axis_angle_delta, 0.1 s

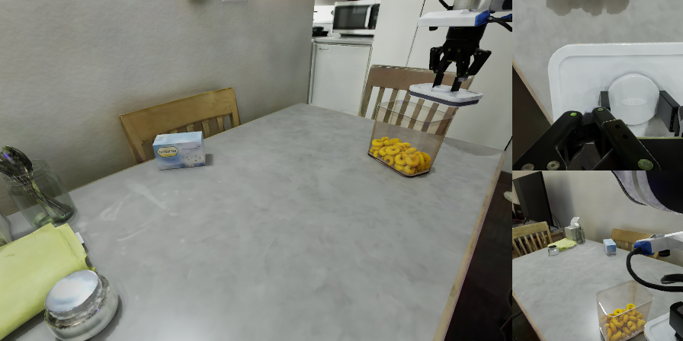R 494 -448 183, -1 2 -100, 90 -43 -2, 49. Camera 371 419 365, 60 -59 -53, -71 -70 -3

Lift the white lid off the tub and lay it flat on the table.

position: 0.8 -1.9 -7.2; rotation: -0.76 -0.46 0.46 1.3; gripper: 4.0
